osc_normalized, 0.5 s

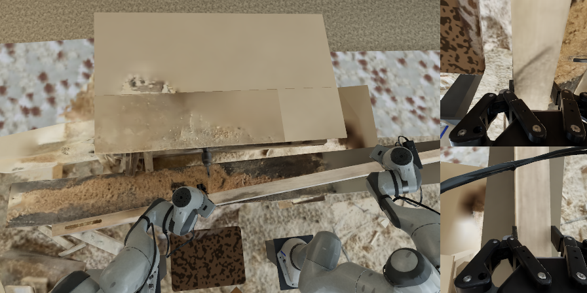R 368 -839 165, 2 -38 -92, -100 -7 0, 52. L 292 19 157, 0 -23 -97, 100 5 -1, 53. Camera 222 -21 1489, 23 -3 -97, -11 -99 1

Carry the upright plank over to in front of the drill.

[0.001, -0.012, 0.005, -0.010, -0.001, 0.005, -0.75, -0.005, 0.008, -0.028, 0.001, 0.010, -0.002, -0.75]
